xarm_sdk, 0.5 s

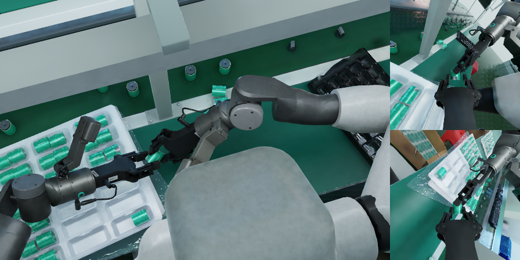R 284 66 86, 4 72 -69, 54 57 62, 30. L 278 91 83, 15 -91 -40, -73 -37 57, 43. Camera -13 71 1050, 32 -10 -94, -29 -96 0
right.set_servo_cartesian([283.9, 66.3, 86.1, 138.0, -21.5, 154.9])
right.set_gripper_position(348)
left.set_servo_cartesian([278.2, 90.5, 83.1, 125.0, -46.1, -17.4])
left.set_gripper_position(506)

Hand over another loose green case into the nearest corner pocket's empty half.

right.set_servo_cartesian([282.2, 66.2, 85.7, 138.2, -21.7, 155.2])
right.set_gripper_position(199)
left.set_servo_cartesian([279.2, 87.4, 83.2, 124.8, -46.2, -17.3])
left.set_gripper_position(482)
